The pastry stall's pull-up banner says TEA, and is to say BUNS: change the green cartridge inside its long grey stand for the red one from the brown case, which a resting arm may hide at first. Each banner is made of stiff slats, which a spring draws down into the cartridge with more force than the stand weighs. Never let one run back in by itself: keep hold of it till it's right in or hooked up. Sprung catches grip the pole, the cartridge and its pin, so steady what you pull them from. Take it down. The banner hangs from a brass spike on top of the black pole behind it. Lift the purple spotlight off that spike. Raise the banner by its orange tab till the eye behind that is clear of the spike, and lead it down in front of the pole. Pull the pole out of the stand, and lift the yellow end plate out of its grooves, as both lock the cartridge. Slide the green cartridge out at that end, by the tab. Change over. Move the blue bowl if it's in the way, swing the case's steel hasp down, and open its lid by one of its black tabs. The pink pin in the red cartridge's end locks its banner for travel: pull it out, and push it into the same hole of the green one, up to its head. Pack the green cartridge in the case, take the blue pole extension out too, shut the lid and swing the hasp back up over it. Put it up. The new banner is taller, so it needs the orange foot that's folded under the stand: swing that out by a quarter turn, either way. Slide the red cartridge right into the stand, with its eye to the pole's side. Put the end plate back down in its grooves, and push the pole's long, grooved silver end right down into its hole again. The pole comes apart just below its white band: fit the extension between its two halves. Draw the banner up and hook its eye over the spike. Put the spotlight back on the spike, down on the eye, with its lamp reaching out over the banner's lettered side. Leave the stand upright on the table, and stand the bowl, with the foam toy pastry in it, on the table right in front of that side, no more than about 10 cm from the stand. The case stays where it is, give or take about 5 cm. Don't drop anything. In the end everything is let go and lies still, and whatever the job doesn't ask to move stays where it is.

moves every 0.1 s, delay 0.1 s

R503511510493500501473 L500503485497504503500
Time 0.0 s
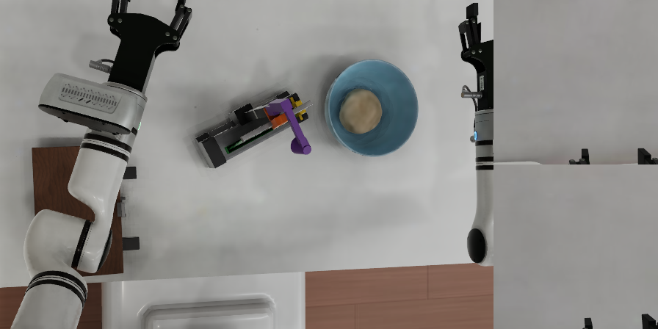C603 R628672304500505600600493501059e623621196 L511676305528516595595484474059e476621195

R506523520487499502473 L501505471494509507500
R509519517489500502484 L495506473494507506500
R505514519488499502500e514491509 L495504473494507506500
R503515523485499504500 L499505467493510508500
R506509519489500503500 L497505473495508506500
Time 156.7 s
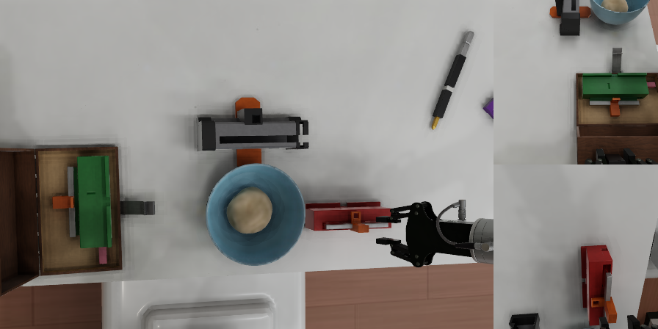C603 R593688224450587499502500400026e658569212 L456680242541591502503501400024e436582195

L497501498500500500495
L500500500500500500495
L500500499500500500495
L500500499500500500495
L500500499500500500495
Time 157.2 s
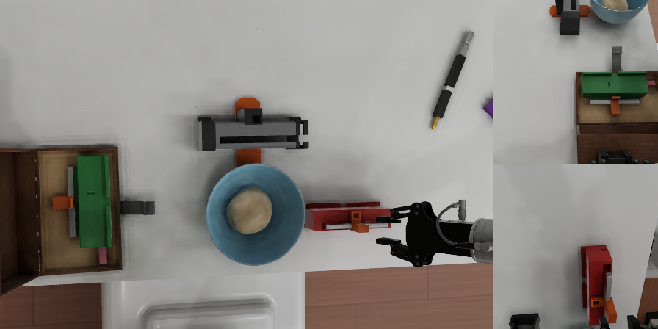C603 R593688224450587499502500400026e658569212 L456680242541591502503501400018e436582195

L500500499500500500495
L514495500500500503508
L528491501499500505500
L524492501500503503500
L523495502501502504500
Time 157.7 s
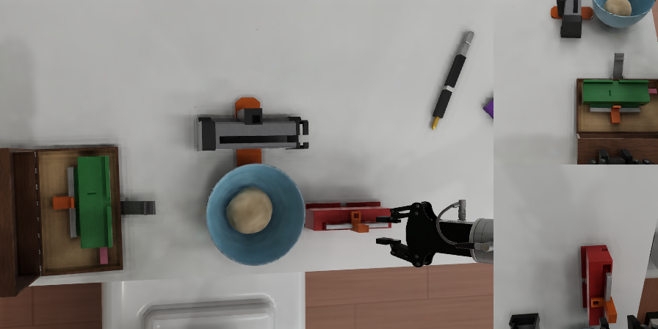C603 R593688224450587499502500400026e658569212 L462678242537593502504500400018e434579194

L530496503500500506500
L526497502501503503500
L525500502501503503500
L530504503500500505500
L525503503500502503500
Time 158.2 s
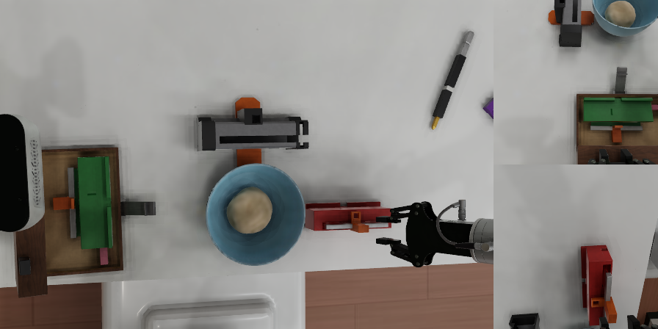C603 R593688224450587499502500400026e658569212 L474678243529596502505500400018e435576196

L525506503500502503500
L530511503500500505500
L525509503501503503500
L523511502501503503500
L528517503500500505500
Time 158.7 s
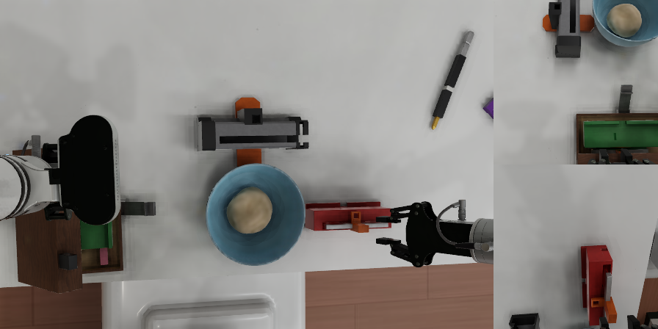C603 R593688224450587499502500400026e658569212 L486682243521598501504500400018e439579204

L522513502500502503500
L520516502500502503500
L522523503500500505500
L518518502500502503500
L514517501500501503500
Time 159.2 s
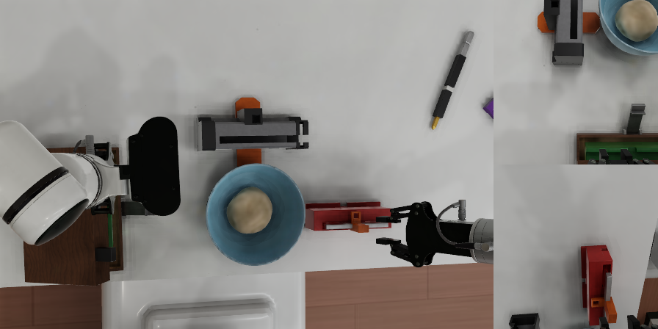C603 R593688224450587499502500400026e658569212 L496691244514599501504500400018e448586213

L513520501500500504500
L511517501500501503500
L508514501500500502500
L507514501500500502500
L506513500
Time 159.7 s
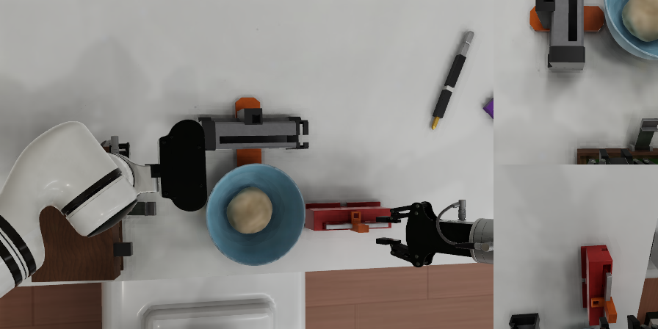C603 R593688224450587499502500400026e658569212 L501699244509600501504500400018e455591216

L504507500
L503506500500500501500
L503507500
L503507500
L503507500
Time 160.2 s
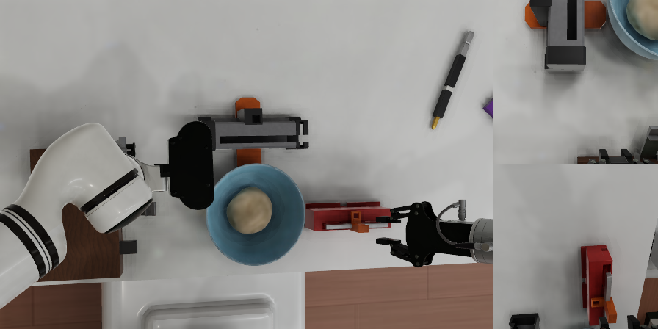C603 R593688224450587499502500400026e658569212 L502704244506600501504501400018e459595217

L503508500500500501500
L502507500
L502504500
hold
hold
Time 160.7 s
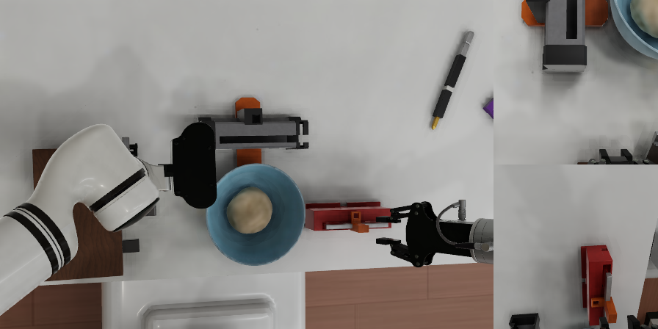C603 R593688224450587499502500400026e658569212 L503707244505600501504501400018e461597217

hold
hold
L501500500500500500516
L501500500500500500516
L501499501500500500511
hold
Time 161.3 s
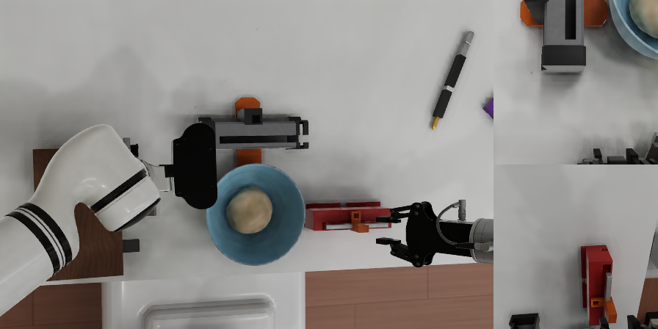C603 R593688224450587499502500400026e658569212 L503707244505600501503500400033e461596217

hold
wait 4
L508486500
L516473501
L521474492501501496500
L519482479501501494500
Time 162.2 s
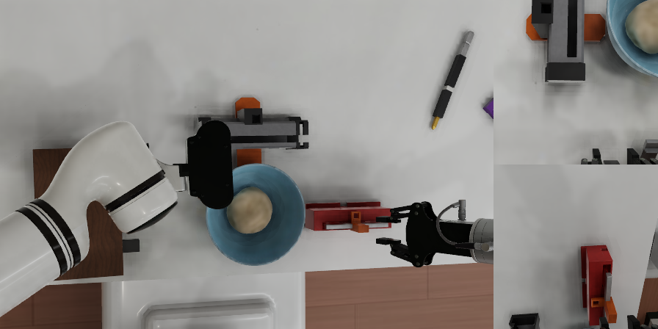C603 R593688224450587499502500400026e658569212 L508700243506600501504500400034e461595219

L513489476500501495500
L512504479500501496467
L513516479501501495467
L511523484500501497480
L507524493
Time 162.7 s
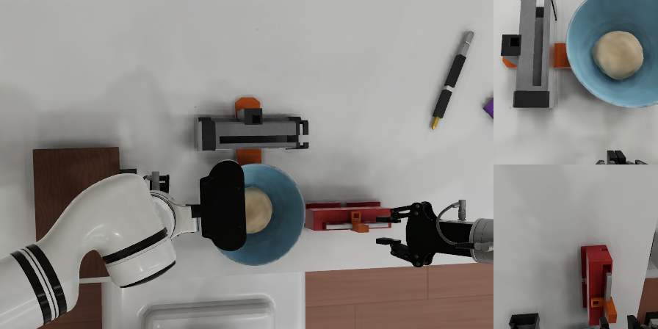C603 R593688224450587499502500400026e658569212 L515701233515599501504500400001e457596214

L498513500
L490503498
L484495499
L484490498
L482491499
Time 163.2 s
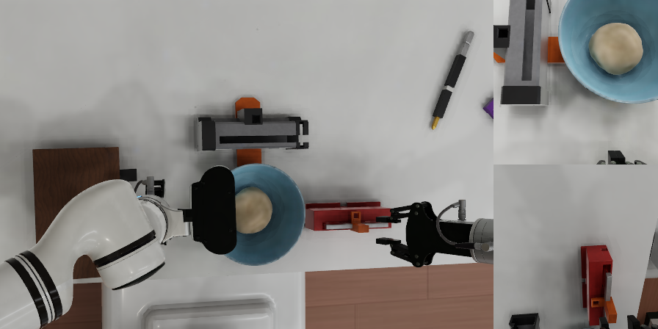C603 R593688224450587499502500400026e658569212 L513703232516599501503500400000e456598212

L482494499
L486497498
L489498498
L491499498
L492499499
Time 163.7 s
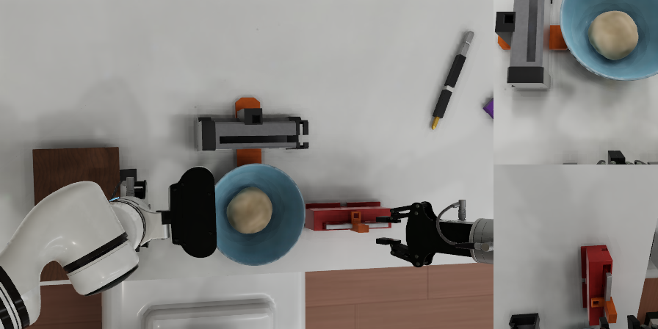C603 R593688224450587499502500400026e658569212 L507701232515599501503500400000e451594210

L493499499e495493500
L492499499
L492500499
L495500499
L498500498
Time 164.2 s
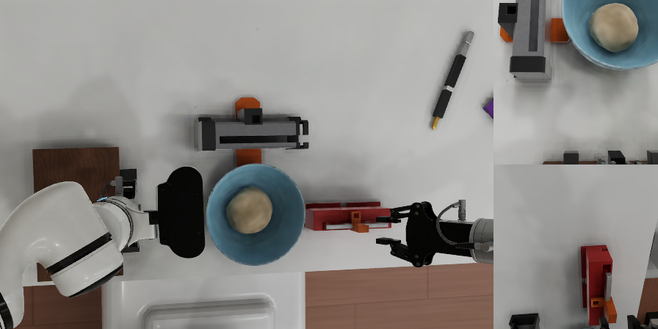C603 R593688224450587499502500400026e658569212 L504700232515599501504501400000e449592210

L499500498
L499501498
hold
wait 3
L501486502500500499540
L504473504500500498540
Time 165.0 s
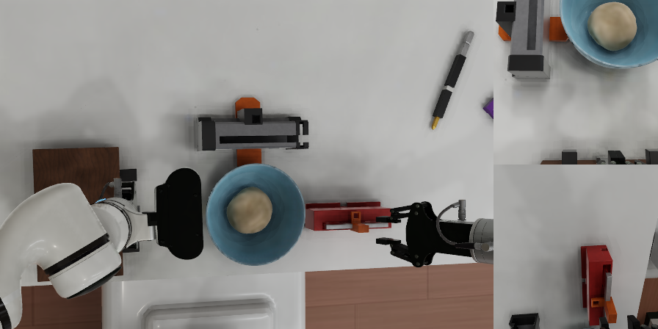C603 R593688224450587499502500400026e658569212 L504700231516599501503500400005e449592210

L513478518501500493540
L520489527502500489530
L518494530502499490517
L520495529501499490507
L523495530500499488500
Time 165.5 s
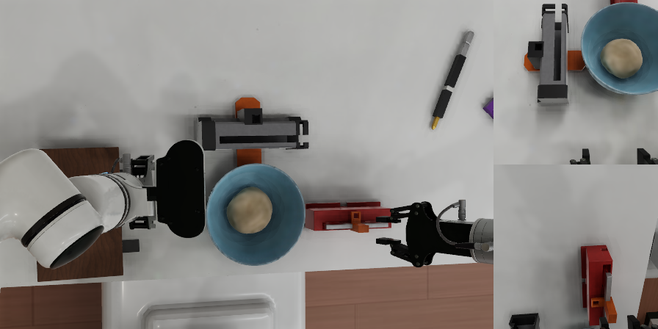C603 R593688224450587499502500400026e658569212 L511692240529596501502501400058e448589211

L523495529501499488500
L522496528501498488500
L522497526500499489500
L518498522499498491500
L516498517500499493500
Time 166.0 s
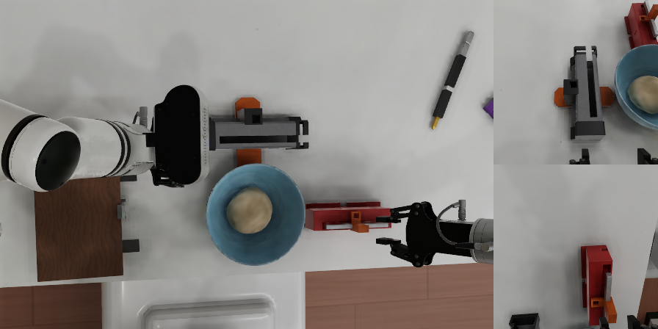C603 R593688224450587499502500400026e658569212 L521690254548588502502501400059e454594213

L511504510500499496500
L509509505
L508509503500500498500
L507506503
L505506503
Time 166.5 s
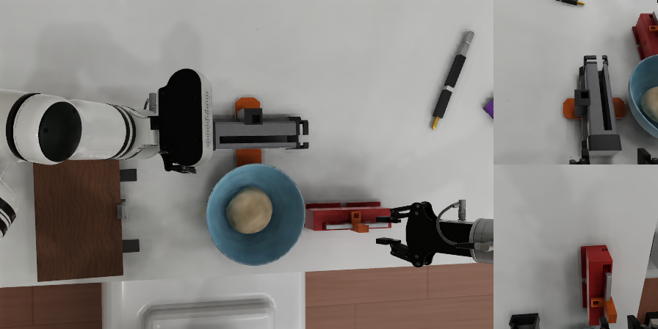C603 R593688224450587499502500400026e658569212 L525693257553585502502501400059e459599214

L506506503
L506505503500499498500
L506505503
L504504502
L503501501
